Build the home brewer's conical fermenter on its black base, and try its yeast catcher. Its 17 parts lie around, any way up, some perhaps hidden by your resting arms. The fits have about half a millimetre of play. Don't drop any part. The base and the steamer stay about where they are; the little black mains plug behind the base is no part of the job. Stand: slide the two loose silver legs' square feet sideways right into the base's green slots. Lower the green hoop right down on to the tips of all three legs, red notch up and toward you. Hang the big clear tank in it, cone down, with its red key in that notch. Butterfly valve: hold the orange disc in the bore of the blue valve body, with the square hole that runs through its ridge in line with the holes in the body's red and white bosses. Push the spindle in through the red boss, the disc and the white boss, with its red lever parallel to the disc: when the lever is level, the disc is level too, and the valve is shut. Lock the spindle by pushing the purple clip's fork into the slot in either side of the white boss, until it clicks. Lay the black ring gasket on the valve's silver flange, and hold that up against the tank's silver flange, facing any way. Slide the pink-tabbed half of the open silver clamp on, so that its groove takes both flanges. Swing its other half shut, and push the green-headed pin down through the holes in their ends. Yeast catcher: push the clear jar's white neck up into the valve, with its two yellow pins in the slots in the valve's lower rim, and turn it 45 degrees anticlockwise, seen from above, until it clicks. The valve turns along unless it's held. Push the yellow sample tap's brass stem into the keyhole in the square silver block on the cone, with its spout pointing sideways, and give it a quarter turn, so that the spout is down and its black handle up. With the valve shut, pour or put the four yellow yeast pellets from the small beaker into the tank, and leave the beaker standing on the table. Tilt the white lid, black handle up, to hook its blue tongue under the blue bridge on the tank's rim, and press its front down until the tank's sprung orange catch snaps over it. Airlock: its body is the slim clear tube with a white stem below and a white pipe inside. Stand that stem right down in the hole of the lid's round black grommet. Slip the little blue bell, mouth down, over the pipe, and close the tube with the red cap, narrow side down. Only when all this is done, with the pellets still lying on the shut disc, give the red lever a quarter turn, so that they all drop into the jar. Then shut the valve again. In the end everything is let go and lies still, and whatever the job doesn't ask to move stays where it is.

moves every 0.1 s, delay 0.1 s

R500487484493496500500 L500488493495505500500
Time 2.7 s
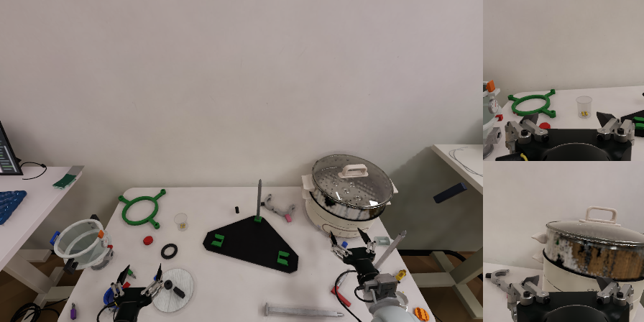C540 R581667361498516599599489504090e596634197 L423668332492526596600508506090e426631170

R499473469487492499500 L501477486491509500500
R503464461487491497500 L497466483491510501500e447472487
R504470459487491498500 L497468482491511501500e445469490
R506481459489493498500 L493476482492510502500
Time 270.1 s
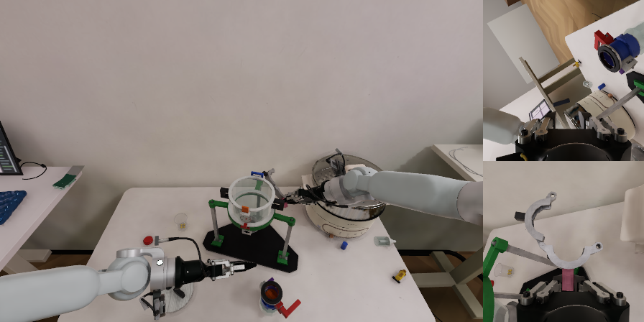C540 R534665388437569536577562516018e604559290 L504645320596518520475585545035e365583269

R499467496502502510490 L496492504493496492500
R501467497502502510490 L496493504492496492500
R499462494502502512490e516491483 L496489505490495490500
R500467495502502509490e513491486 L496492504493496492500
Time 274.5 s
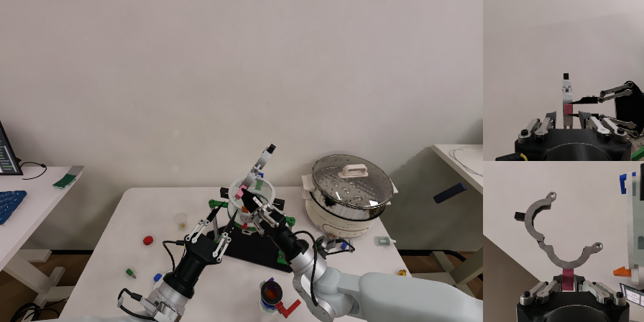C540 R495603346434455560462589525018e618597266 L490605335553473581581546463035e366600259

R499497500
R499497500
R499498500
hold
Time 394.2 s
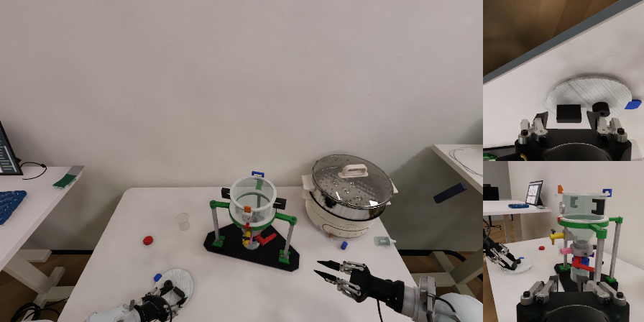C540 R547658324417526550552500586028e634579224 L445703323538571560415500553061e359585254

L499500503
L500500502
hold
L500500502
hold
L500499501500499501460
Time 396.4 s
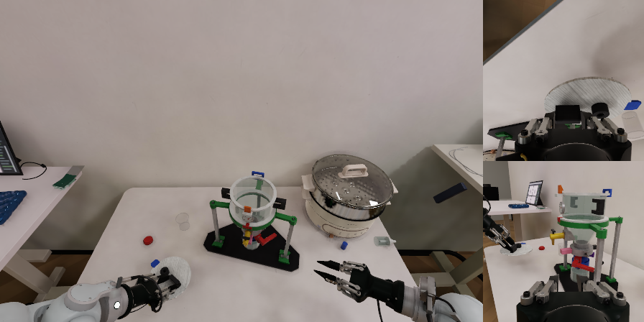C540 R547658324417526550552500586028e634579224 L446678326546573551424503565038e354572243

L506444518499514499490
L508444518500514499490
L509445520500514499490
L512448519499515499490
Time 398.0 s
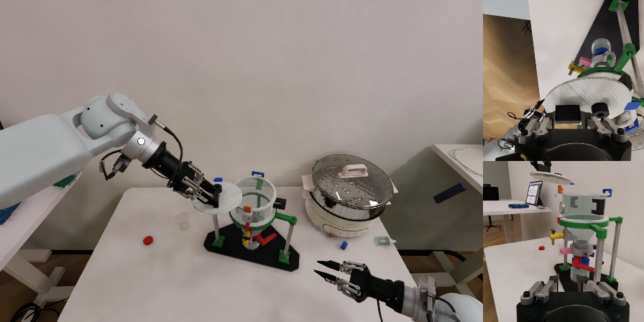C540 R547658324417526550552500586028e634579224 L486610345569571486502517598038e378559287

L529491512498510500490
L529496512498510499490
L525498511498509499490
L518499509499506500490e528487518
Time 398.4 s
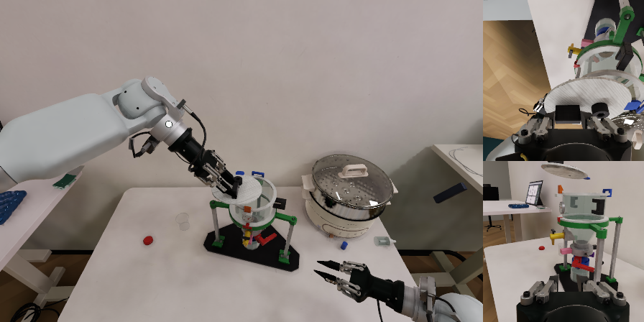C540 R547658324417526550552500586028e634579224 L496608348567570475515519597038e389556296

L513505507499504500490e521488512
L508508507500503500490
L507509504499503500490
L507508502
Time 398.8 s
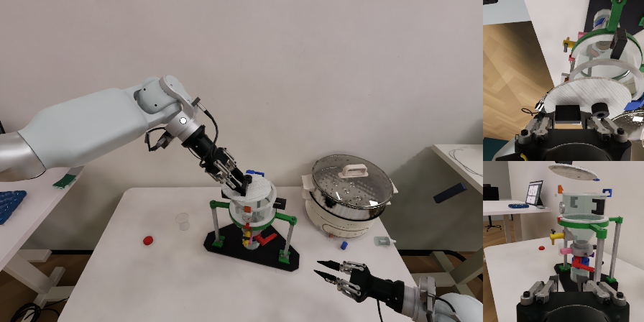C540 R547658324417526550552500586028e634579224 L500610350566569471521520596038e396553301

L506507502499502500490
L505507502499502500490e511495505
L506507502499502500490e511494505
L505506502500502501490
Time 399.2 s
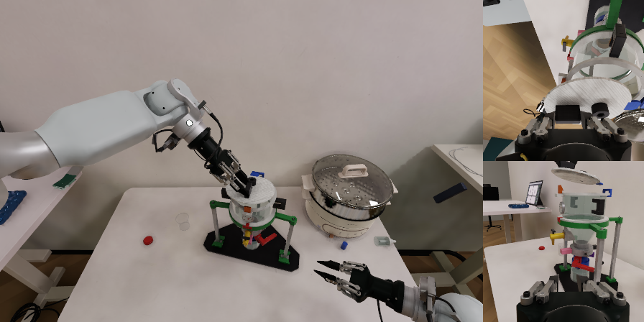C540 R547658324417526550552500586028e634579224 L503613351565569468524521595038e400553303

L504503501
L502502500
hold
hold
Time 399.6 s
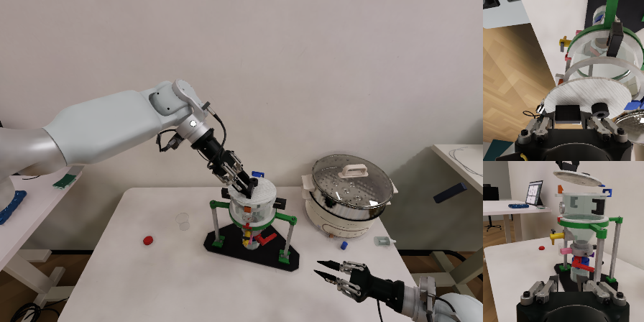C540 R547658324417526550552500586028e634579224 L504613351565569468525521595038e402553304

hold
L501507501
L501513502
L501511503
L501506505
L502502507
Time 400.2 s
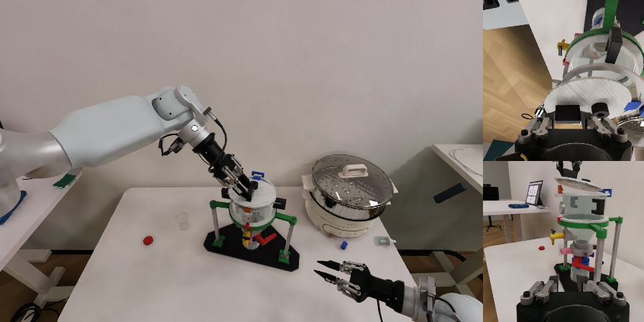C540 R547658324417526550552500586028e634579224 L504617352564569468525521595038e404554305

L502503507e508494503
L502503508e510493504
L501503511
L501504509502500500490
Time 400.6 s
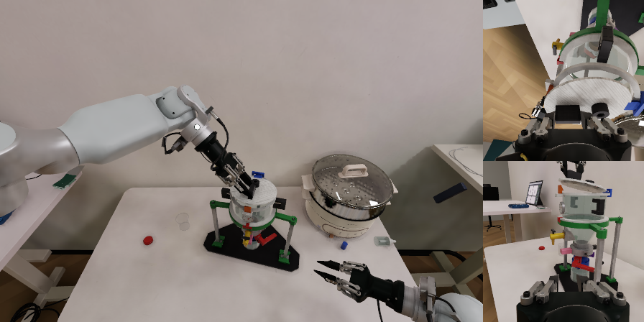C540 R547658324417526550552500586028e634579224 L505618355564569467525522594038e406553306

L502505508504500499490
L501506502506500498490
L500507499508500497490
L500507498508500498490e485495492
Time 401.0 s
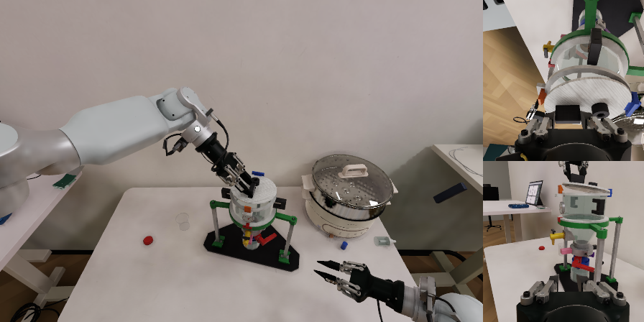C540 R547658324417526550552500586028e634579224 L505620357566570473526513596038e405553305

L500507498507500498490e488494493
L499507498507500499490
L500507498507500498490
L500507498506500499490
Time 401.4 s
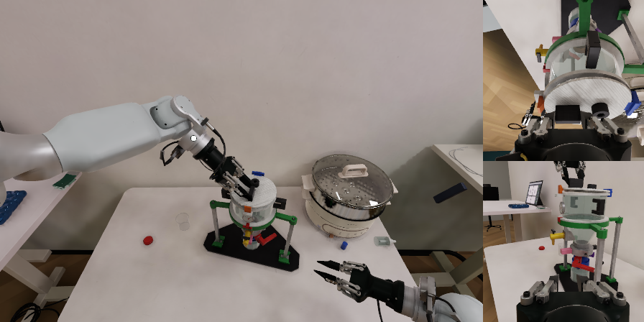C540 R547658324417526550552500586028e634579224 L505622356568570480526503597038e400552303

L500507499505500499490
L500505499
L500504499
L500503500
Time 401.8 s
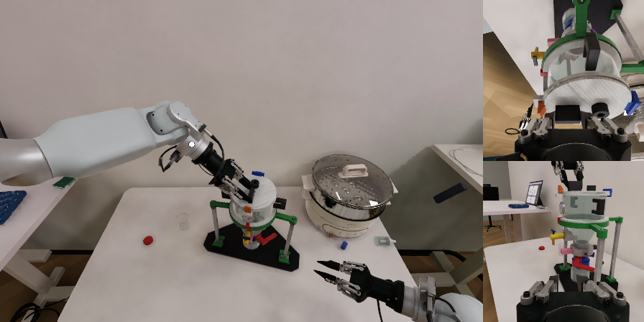C540 R547658324417526550552500586028e634579224 L505623356569570483526498597038e397553301

L500503500
L500503500
L500503500
L500503500
L500503500
L500503500
L500503500
L500503500
L500503500
L500503500
L500503500500500500514
L500503500500500500512
L500503500500500500510
hold
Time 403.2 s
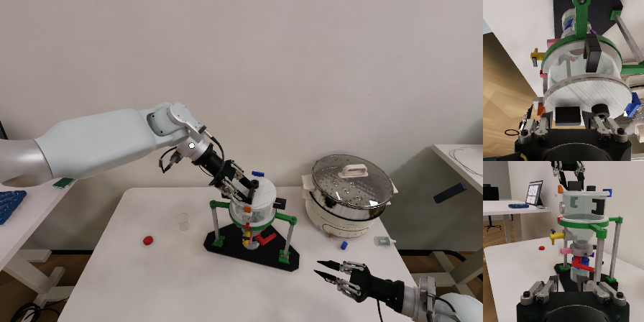C540 R547658324417526550552500586028e634579224 L505624356569570483526498597048e397553301

hold
hold
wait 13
R512505506500499495529 L496496501
R525511512500498489529 L493493502
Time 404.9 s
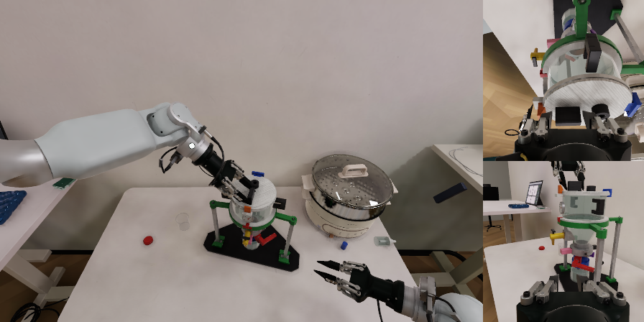C540 R547659324417528549551500586036e634578224 L505624356569570483526498597048e397553301

R530510517501499487521 L491491503
R531508518501499487506 L491490503
R532510517501498487500 L491489503
R531508517501499488500 L492489503
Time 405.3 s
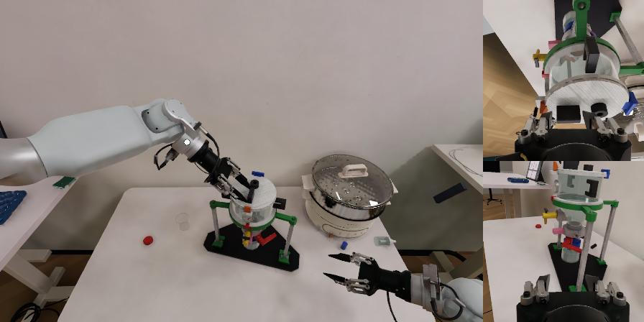C540 R559664329423543546547491588057e634578225 L501621357569570482526499597048e395552300

R530508518501499488500 L491489504
R531509517500498487500 L490490503
R529508518501499488500 L491490503
R529507519501499488500 L495493502
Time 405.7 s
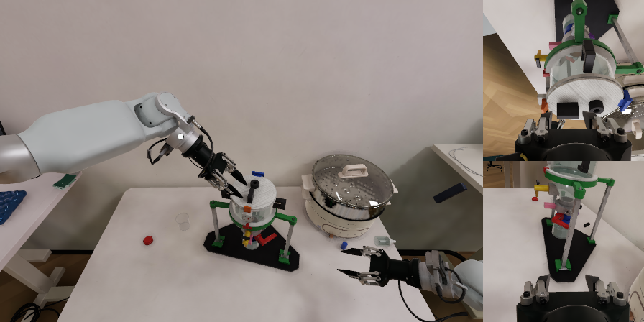C540 R572669335431557544543483589057e634579226 L498618358569570483526498597048e394550300

R530510517500498488500 L498496501
R528507518501499489500
R528508519501499489500
R529509518501498487500
